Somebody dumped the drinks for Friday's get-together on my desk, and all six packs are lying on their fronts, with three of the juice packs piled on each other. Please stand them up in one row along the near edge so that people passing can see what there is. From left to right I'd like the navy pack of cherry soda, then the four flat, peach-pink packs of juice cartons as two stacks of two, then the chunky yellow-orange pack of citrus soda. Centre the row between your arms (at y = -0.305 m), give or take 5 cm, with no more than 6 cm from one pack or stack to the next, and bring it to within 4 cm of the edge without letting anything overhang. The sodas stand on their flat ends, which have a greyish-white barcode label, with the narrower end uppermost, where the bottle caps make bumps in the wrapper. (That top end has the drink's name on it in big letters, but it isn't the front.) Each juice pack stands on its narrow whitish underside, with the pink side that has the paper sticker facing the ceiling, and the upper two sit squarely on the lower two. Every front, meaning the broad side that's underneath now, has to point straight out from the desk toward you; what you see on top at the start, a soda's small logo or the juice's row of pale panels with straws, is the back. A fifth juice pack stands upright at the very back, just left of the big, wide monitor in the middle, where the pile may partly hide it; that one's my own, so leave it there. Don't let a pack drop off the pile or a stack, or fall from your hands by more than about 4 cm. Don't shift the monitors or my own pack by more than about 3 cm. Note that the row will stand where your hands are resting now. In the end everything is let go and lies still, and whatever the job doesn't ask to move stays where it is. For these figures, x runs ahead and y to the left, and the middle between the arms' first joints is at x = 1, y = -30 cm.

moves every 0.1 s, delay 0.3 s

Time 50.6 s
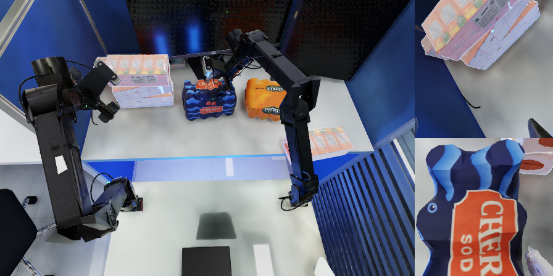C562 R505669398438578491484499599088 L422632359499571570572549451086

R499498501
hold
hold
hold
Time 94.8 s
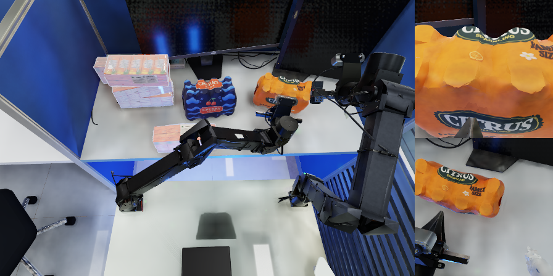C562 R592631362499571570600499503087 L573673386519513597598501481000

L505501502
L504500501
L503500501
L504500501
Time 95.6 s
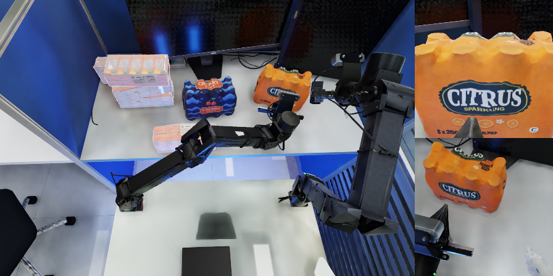C562 R592631362499571570600499503087 L575673389520513597598502479000

hold
hold
R499499506498496499500 L499495495
R499498513497492497500 L497490491
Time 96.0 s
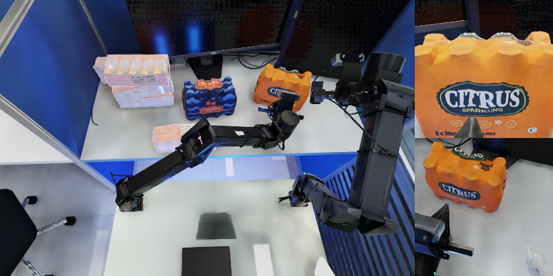C562 R592631362499571570600499503087 L575673390521513597598502478000

R497499527493482495500 L491477490500500500500
R495499537490473493500 L485466493500500500500
R492506547490466492500 L475465514500499502540
R490512549490463491500 L467470534499498505540
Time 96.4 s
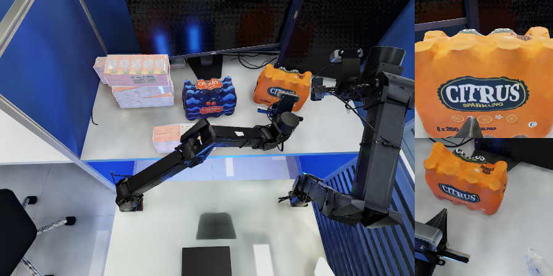C562 R592630366497573568599496509087 L574672388522514597597503477000

R489520550492462493500 L460476547498499507540
R488526549493461494500 L454478552497498508540
R486533546494461496500 L453477547497499508540
R483538543495461498500 L453478541496501508526
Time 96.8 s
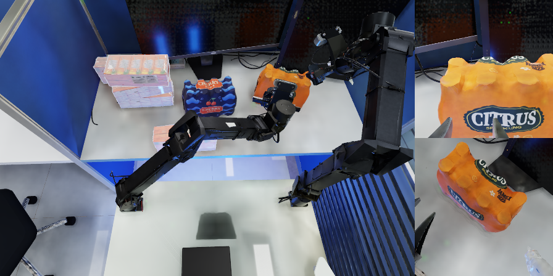C562 R591632386480582553586489549087 L565660394522515596597506477038

R482541535497464500500 L450479537496501507510
R482541529498467502500 L445480536496500507500
R486529518499476502500 L442481531496500506500
R488520509499483503500 L441482527495501506500
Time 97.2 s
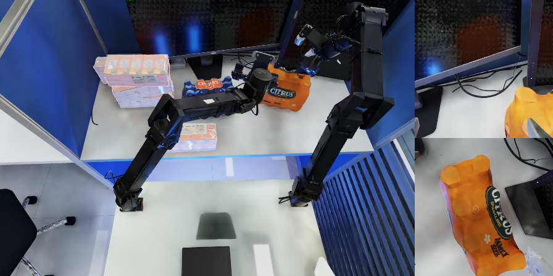C562 R586647406465587533553490584087 L545652413517521596597513480085

R492506501499491503500 L439482522495501506500
R494500497499496503500 L437484519495500506500
R496497495 L436485513494500505500
R496497496 L435486509494500505500
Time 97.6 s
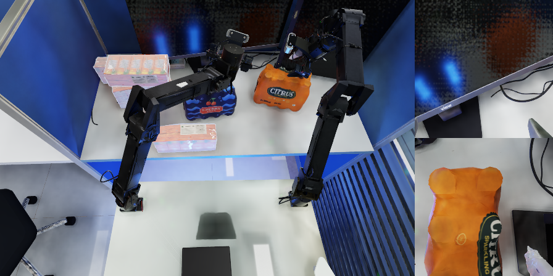C562 R583658415457588521527491596087 L521644425515528595596519480086

R496497496 L434486502494501504500
R496498496 L433487498494501504500
R497498497 L434488492494500503500
R499499498 L435489487493500503500
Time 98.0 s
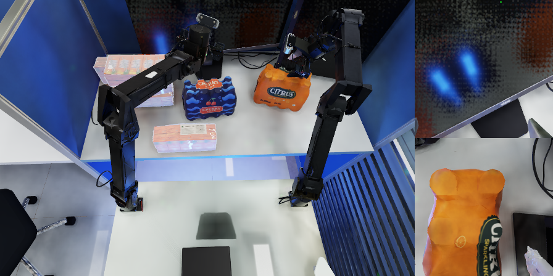C562 R582658414456587520526491596087 L495637430512535593595522480086

L437491480493501502500
L438492475493501502500
L440493469493500501500
L442494464493500500500
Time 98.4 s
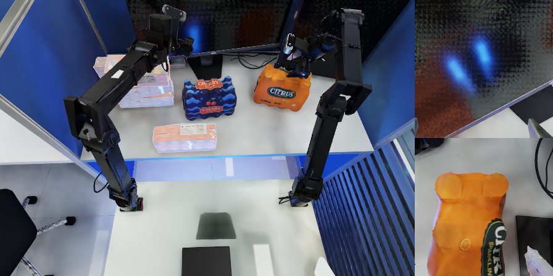C562 R581658414454587519525492596087 L469632426510542590595523479086

L448496457493501499500
L452497453493501498500
L458499447493500497500
L462501442494500496500
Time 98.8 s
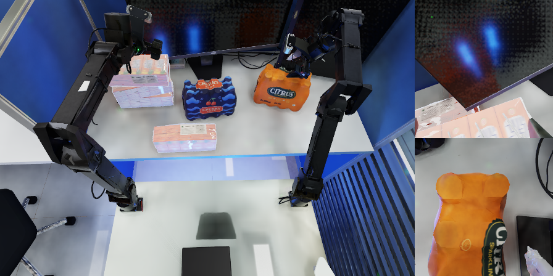C562 R581658414454587519525492596087 L444627414509548587595522479086

L471502437495500495500
L478503435495500494500
L488505433496500493500
L496508432497500492500
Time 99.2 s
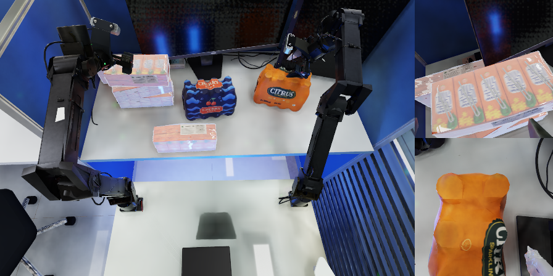C562 R581658414454587519525492596087 L427625392509553585597516480086

L507510434499499491500
L515511438500499490500
L516510455500500491500
L516508471500501493500
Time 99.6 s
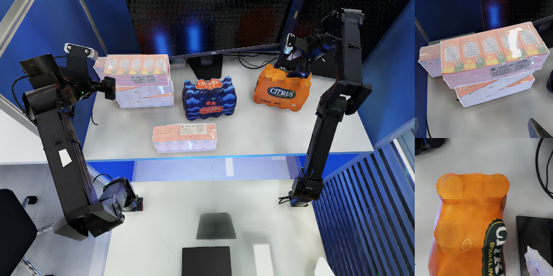C562 R581658414454587519525492596087 L421625366510553584598508484086

L510506486500501495500
L506503495499501497500
L502503500
L501503500
